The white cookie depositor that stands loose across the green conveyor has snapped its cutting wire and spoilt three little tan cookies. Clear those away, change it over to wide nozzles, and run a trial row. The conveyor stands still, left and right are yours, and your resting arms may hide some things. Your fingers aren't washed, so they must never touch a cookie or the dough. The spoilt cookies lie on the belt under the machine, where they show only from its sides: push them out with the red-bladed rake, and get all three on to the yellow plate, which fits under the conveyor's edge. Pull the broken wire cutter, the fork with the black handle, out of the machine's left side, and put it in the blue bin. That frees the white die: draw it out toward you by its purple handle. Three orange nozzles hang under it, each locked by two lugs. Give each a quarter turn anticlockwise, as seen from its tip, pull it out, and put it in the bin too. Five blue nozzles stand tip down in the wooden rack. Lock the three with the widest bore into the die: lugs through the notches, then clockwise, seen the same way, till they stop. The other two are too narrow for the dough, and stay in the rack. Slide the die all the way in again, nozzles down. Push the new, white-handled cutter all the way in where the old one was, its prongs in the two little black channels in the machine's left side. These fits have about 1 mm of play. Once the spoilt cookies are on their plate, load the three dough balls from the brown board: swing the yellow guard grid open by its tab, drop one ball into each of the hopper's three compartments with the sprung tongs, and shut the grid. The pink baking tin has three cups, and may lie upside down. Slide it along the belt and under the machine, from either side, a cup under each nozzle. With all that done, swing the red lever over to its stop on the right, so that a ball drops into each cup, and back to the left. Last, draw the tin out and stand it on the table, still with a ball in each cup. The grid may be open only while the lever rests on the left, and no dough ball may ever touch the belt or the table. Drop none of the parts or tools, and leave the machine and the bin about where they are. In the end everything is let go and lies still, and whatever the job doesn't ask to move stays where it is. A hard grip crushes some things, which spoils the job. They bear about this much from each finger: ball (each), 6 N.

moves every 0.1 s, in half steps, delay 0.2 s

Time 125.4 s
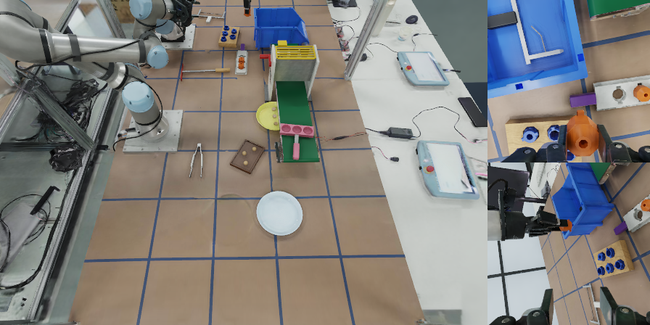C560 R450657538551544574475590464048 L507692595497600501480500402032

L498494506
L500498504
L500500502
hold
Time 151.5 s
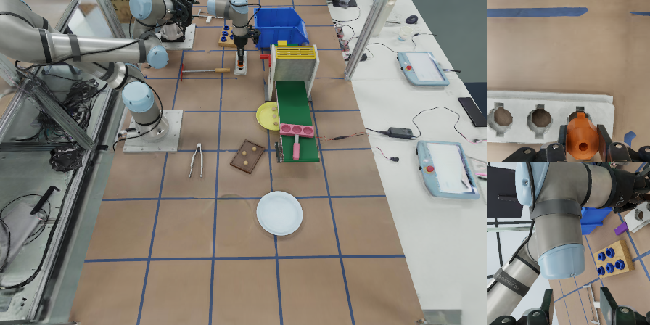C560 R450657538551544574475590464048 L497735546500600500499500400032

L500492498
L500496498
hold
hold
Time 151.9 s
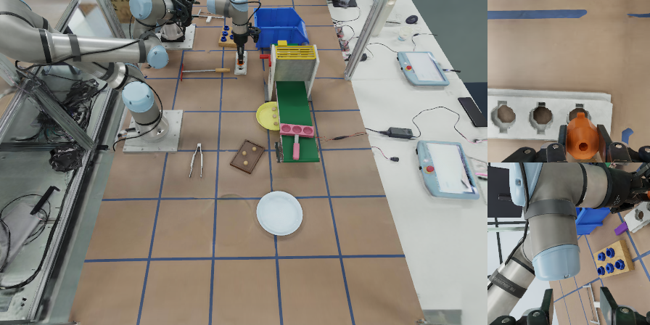C560 R450657538551544574475590464048 L497733546500600500499500400032

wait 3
L522492510500496500490
L579468533500486496490
L653432575498472492490
L730390630496456488490
L700404619496460490490
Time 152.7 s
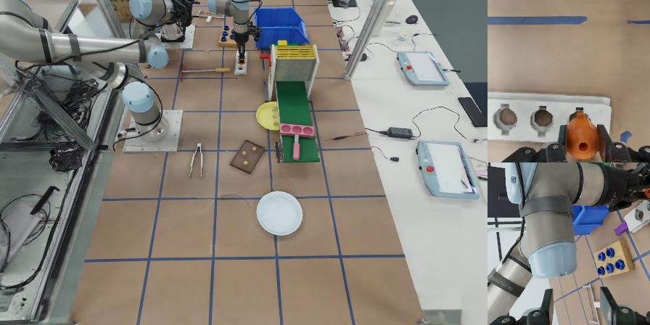C560 R450657538551544574475590464048 L501731546501600500501500400032

L731376666496450488490
L668406631498462490490
L691382679498456488490
L640410640498466492490
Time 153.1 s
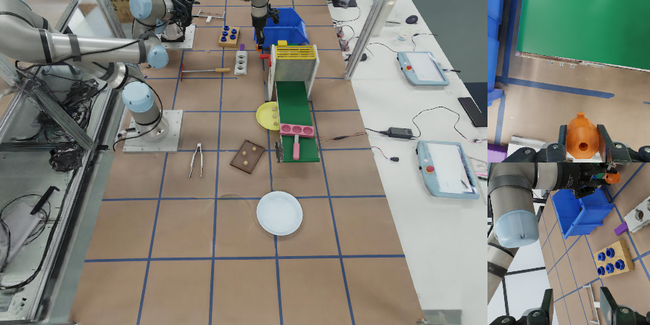C560 R450657538551544574475590464048 L523720559505600499516498401032

L653390679498460490490
L643386692498460488490
L611410654498468492490
L586426633500474492490
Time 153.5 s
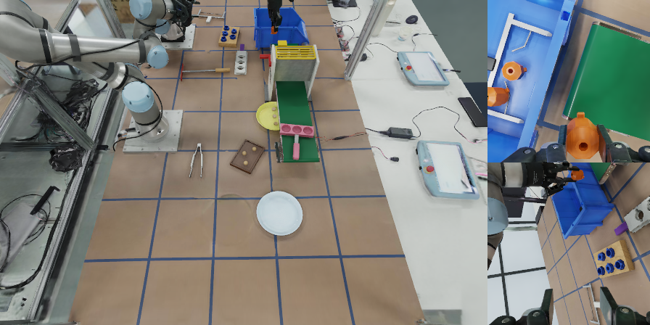C560 R450657538551544574475590464048 L546706580510599499534496406032

L553454585500484496490
L531474551500490498490
L517488530
L508496516
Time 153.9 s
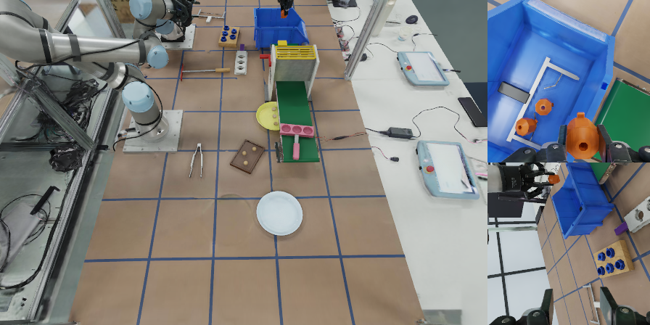C560 R450657538551544574475590464048 L558696596514599500544494411032

L504500508
L502502506
L500502504
hold
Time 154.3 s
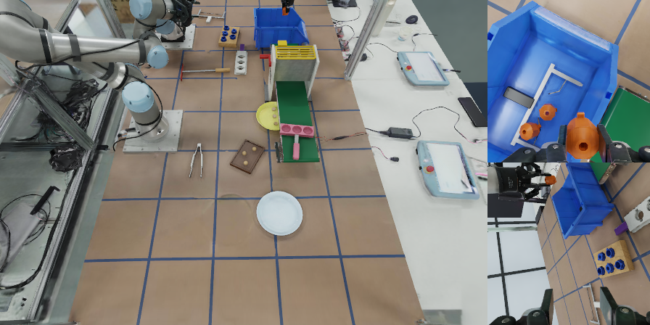C560 R450657538551544574475590464048 L559694599514599500546494411032

hold
hold
hold
hold
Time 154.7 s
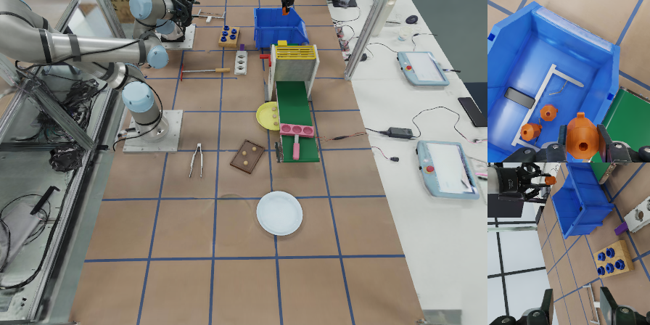C560 R450657538551544574475590464048 L559695599514599501546494412032

L512552512500498504490
L531668539498494516490
L539782569498492528490
L533756563498492526490
L521698548498494520490
L509672542498496516490
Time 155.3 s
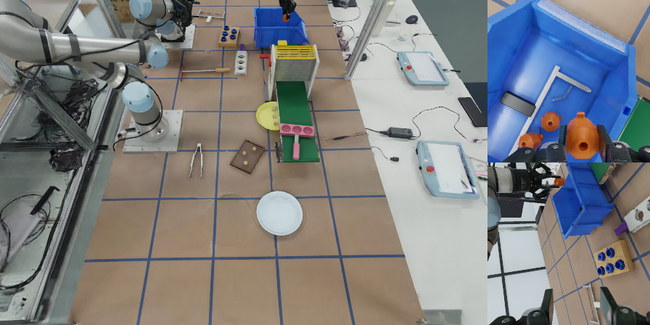C560 R450657538551544574475590464048 L562711603509600500548496412032

L504612528498496510490
L502576520500498506490
L502544512
L500522506
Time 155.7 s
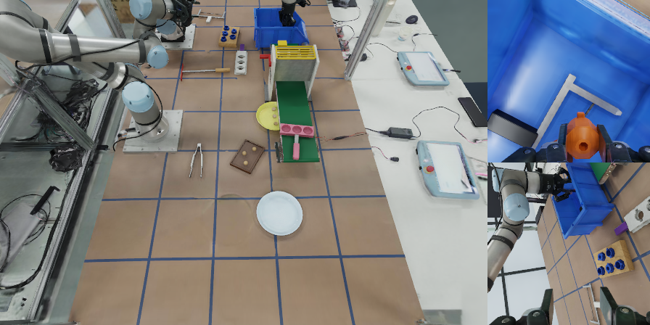C560 R450657538551544574475590464048 L564731608501600500550499413032

L500510502
L500506502
hold
hold
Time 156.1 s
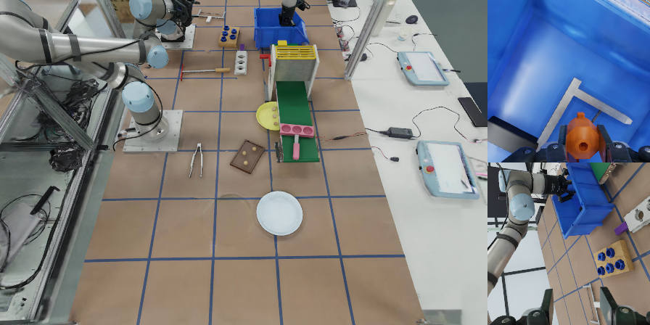C560 R450657538551544574475590464048 L564737609500600500550500414032

hold
hold
hold
L500498500498500500515
L500498500498500500515
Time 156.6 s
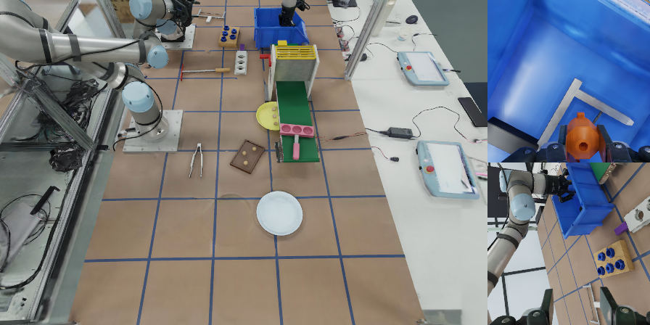C560 R450657538551544574475590464048 L564737609500600500550500414032

L500498500498500500515
L500498498500500500515
L500498498500500500515
hold
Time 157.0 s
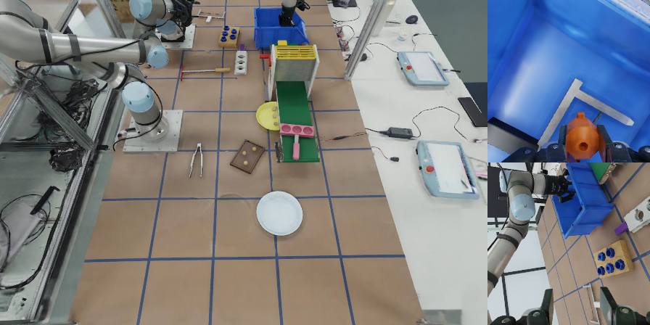C560 R450657538551544574475590464048 L564737610500600499550500414039

hold
hold
hold
L498478502500506498500
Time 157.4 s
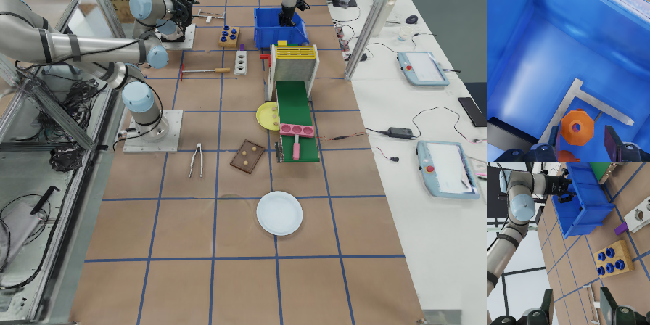C560 R450657538551544574475590464048 L564737609500600499551500414047

L486428506502520492500
L466368511504538486500
L444318513508552482500
L432302515510560480500
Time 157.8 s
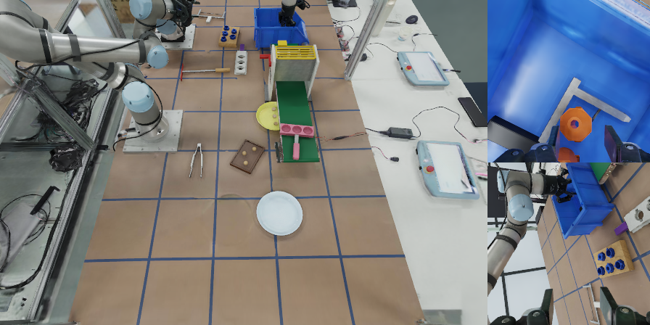C560 R450657538551544574475590464048 L563734609501600500548499412047

L434326513510552482500
L450378509506538488500
L466428507504524492500
L480464504502512496500
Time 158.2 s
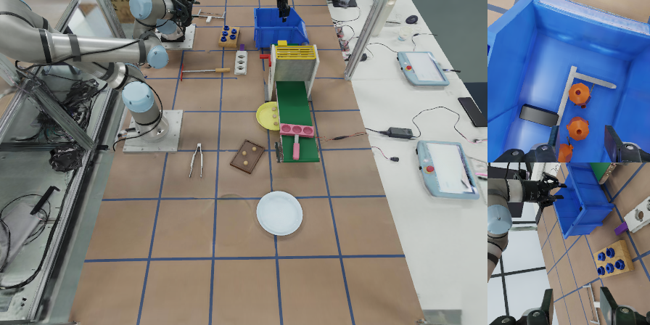C560 R450657538551544574475590464048 L557712611509600502527499404047

L490484502500506498500
L494494502
hold
hold
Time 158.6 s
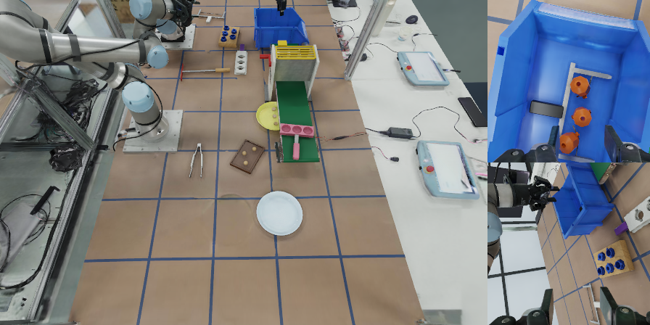C560 R450657538551544574475590464048 L554705611512599502520500402047

hold
hold
hold
L492502500502502502500
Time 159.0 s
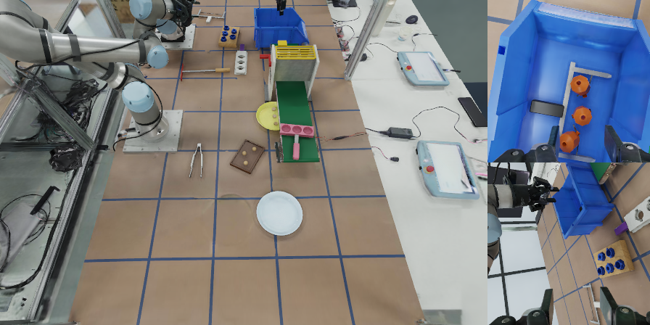C560 R450657538551544574475590464048 L553705611512599502519499402047

L462502499502510502500
L416502497502520506500
L362504494504534508500
L310510493504546508500
L266522488504556510500
L232536483504564512500
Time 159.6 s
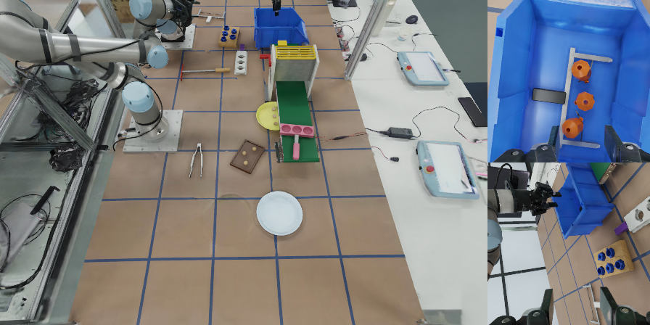C560 R450657538551544574475590464048 L545705611510599502512501401047

L286534486502550510500
L274546482502552510500
L270560478500554510500
L258572474500556510500
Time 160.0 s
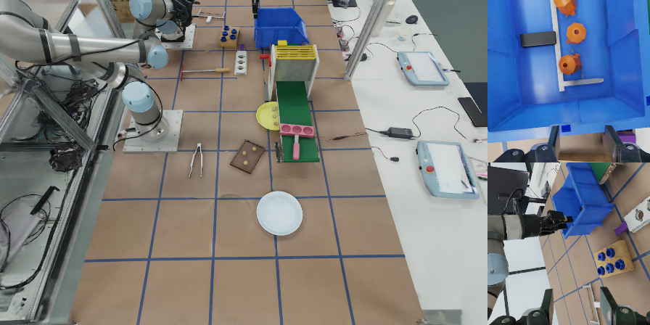C560 R450657538551544574475590464048 L516708609506600501489502401047

L263580472500556508500
L294576474500548508500
L342562479500538506500
L398544486500524504500
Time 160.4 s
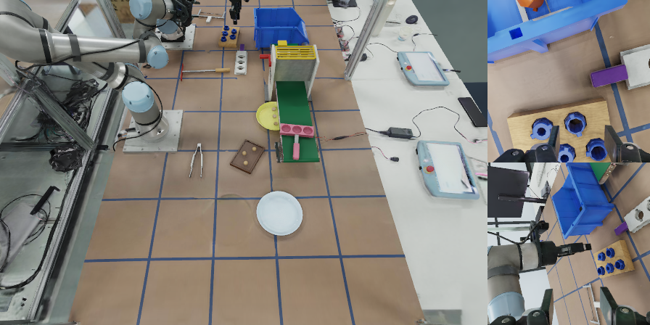C560 R450657538551544574475590464048 L488716607502600501467501406047

L440526493500514502500
L470514497500508500500
L486506498
L494502500
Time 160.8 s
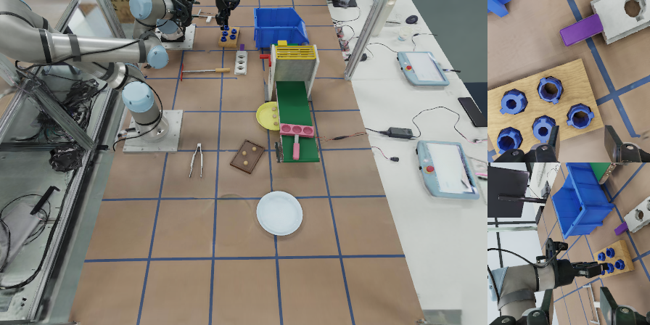C560 R450657538551544574475590464048 L473722604500600500455500411047

hold
hold
hold
hold
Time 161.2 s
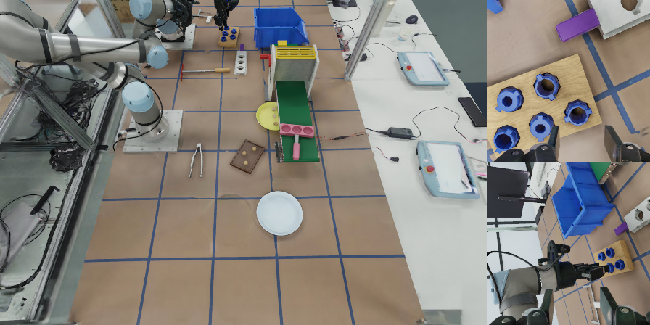C560 R450657538551544574475590464048 L472722604500600500454500411047

hold
L502510500500494502500
L504538502500478502500
L504572502500458502500
L500602502500442502500
L494612502500434500500
L492598500500442500500
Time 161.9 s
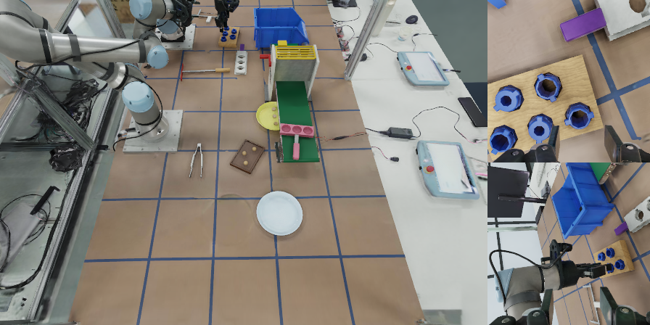C560 R450657538551544574475590464048 L472726604500600500461500408047

L492570500500458500500
L494544500500474500500
L496524500500486500500
L496512500500492500500
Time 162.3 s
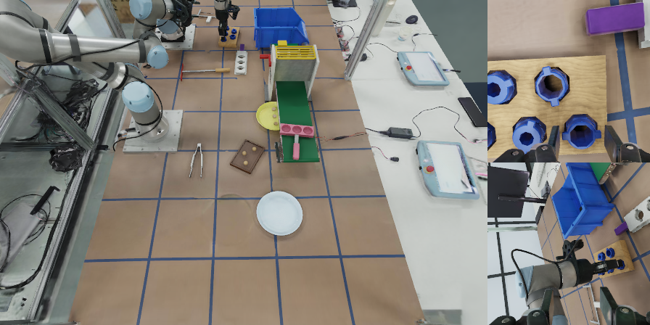C560 R450657538551544574475590464048 L472737605500600500482500402047

L498506500
hold
hold
hold
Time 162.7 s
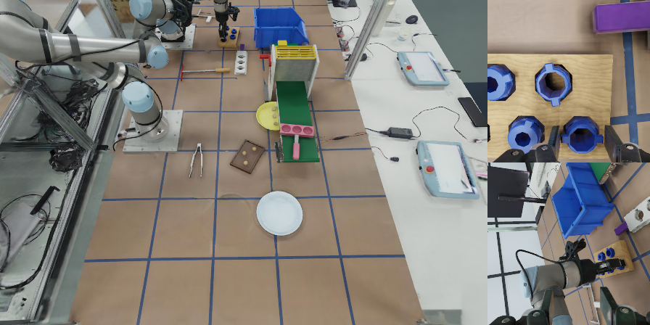C560 R450657538551544574475590464048 L471740605500600500488500401047

hold
hold
L500500500500502500460
L500498500500502500460
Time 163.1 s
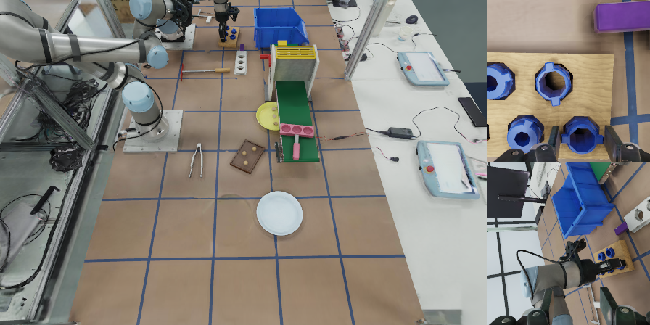C560 R450657538551544574475590464048 L471740605500600500489500401047

L500500500500502500460
hold
L500490500500500500460
L500480500500500500460
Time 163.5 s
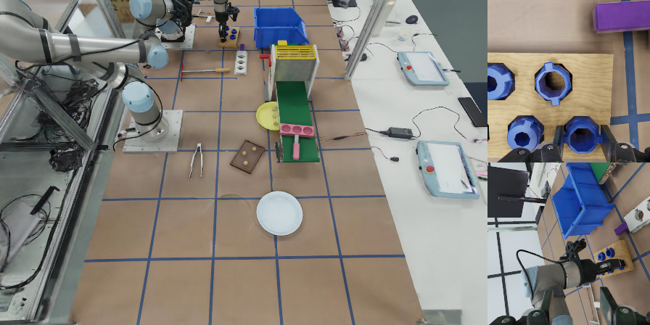C560 R450657538551544574475590464048 L471740605500600500488500401039

L500470500500500500460
L502462500
L502460500
L502458500
